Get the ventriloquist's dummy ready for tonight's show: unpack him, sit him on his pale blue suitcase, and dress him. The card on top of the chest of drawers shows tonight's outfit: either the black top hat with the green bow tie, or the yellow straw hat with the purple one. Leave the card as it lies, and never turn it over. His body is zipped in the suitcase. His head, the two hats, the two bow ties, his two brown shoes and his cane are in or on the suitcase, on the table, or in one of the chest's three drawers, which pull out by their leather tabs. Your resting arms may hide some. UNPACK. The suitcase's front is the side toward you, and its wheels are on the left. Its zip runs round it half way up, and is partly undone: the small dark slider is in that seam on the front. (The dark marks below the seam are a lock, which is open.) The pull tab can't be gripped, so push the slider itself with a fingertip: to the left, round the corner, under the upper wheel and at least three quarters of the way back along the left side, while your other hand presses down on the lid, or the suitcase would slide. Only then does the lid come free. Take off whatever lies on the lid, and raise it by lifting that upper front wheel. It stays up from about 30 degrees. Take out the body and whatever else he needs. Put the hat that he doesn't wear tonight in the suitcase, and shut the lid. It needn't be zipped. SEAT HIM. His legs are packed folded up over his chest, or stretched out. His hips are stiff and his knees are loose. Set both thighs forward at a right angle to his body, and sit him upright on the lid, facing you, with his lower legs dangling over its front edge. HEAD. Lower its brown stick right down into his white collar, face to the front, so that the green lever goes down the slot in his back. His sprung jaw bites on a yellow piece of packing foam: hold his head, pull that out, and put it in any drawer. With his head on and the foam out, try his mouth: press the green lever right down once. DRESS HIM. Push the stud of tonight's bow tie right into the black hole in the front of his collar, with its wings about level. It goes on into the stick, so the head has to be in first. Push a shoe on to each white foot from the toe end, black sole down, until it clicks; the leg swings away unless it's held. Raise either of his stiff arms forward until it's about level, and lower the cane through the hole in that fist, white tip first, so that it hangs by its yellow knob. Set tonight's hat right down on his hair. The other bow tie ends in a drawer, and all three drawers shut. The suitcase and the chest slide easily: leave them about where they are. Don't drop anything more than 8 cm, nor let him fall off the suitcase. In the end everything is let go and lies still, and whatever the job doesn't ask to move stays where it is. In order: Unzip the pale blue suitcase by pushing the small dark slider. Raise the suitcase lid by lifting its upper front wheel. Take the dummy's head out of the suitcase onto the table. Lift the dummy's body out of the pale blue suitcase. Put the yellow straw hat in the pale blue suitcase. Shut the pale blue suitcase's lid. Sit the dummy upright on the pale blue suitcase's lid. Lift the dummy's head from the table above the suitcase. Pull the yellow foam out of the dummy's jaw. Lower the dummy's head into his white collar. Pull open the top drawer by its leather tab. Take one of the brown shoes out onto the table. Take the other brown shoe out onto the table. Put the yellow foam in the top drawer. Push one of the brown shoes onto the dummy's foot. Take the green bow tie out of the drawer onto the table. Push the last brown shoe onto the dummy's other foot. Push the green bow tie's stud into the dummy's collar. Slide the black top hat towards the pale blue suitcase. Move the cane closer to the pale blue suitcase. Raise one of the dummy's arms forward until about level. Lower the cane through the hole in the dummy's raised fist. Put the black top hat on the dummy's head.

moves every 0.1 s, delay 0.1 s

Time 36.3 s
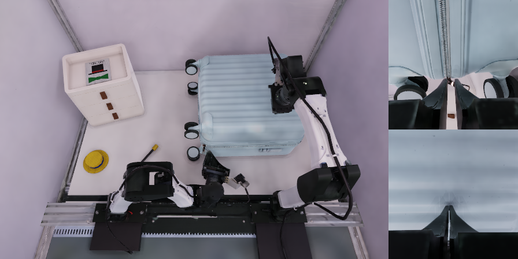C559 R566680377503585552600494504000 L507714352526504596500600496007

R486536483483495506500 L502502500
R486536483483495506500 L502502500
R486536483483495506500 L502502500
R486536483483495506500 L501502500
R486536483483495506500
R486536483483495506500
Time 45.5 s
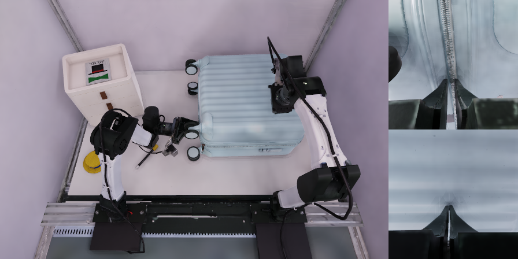C559 R566680377503585552600494504000 L495712382598503482498600505006

R486536483483495506500 L500503497497500501500
R486536483483496506500 L500503498
R486536483483495506500 L500502498
R486536483483495506500 L500501498
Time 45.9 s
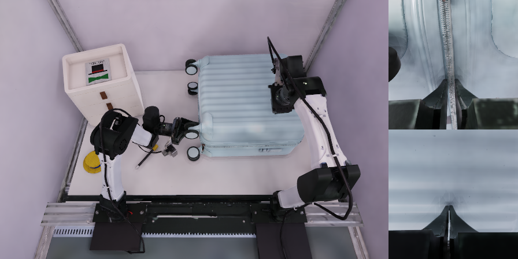C559 R566680377503585552600494504000 L494713381598503481498600502006

R486536483483496506500
R486536483483496506500
R486536483483495506500
R486536483483495506500
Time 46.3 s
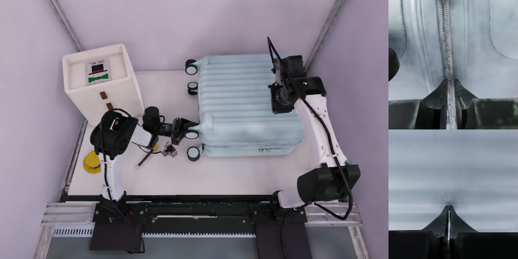C559 R566680377503585552600494504000 L494713381598503481497600501006

R486536483483496506500
R486536483483496506500 L500498501
R486536483483495506500 L500498501
R486536483483496506500 L496498499500501500500
R486536483483496506500 L492499496
R486536483483496506500 L490499485
R486536482483496506500 L489498474
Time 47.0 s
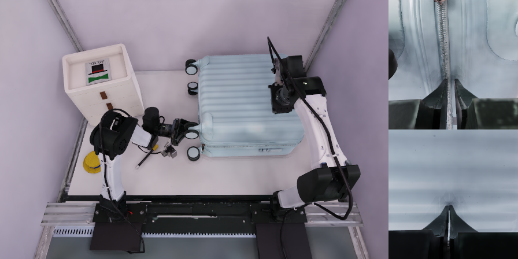C559 R566680377503585552600494504000 L493714380598503482496600499006

R486536483483495506500 L493496469503499500500
R486536483483495506500 L497492471505495499500
R486536483483496506500 L501490478507489498500
R486536483483496506500 L505490483507485498500
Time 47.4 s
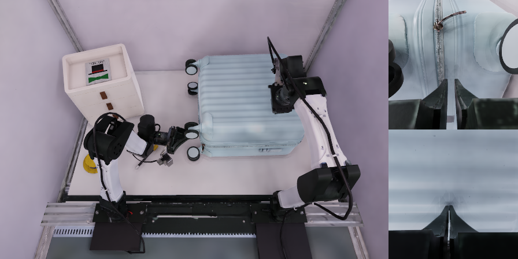C559 R566680377503585552600494504000 L489716370599505486494600495006

R486536483483496506500 L506490487506482498500
R486536483483496506500 L505486492507479497500
R486536483483496506500 L505483497507479497500
R486536483483496506500 L504484501507479497500
